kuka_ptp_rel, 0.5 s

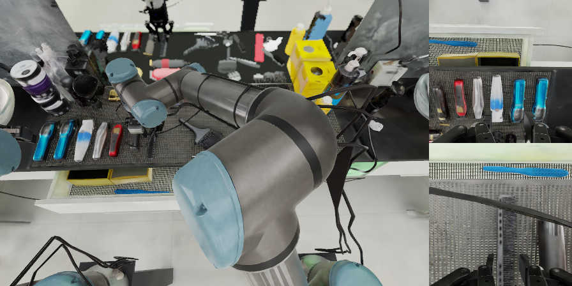R joints 125 -51 79 -118 -90 35, 504 213 36, 0 0 -100, 0 100 0, 36. L joints 100 -112 127 -125 -94 10, 372 490 237, 34 0 -94, 0 100 0, 46. Camera 62 -6 747, 48 -3 -87, -4 -100 1

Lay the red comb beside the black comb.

R: PTP_REL {A1 -9.34, A2 -12.27, A3 17.07, A4 -4.74, A5 -0.19, A6 -11.24}
R: GRIP(43.9)
L: GRIP(45.9)
